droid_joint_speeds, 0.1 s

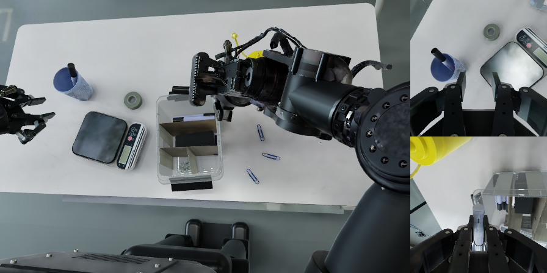R joints 103 -25 -36 83 -105 12 18, 428 -97 214, 29 40 -87, -95 7 -29, 15. L joints -103 72 38 -109 113 -23 -12, 375 310 237, 47 -22 -86, -78 -55 -29, 38. Camera 161 -193 851, 24 17 -95, 7 -98 -16

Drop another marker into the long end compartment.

[-0.22, 0.30, 0.00, -0.24, -0.21, -0.19, -0.10, 1.00, 0.00, 0.00, 0.00, 0.00, 0.00, 0.00, 0.00, 0.56]
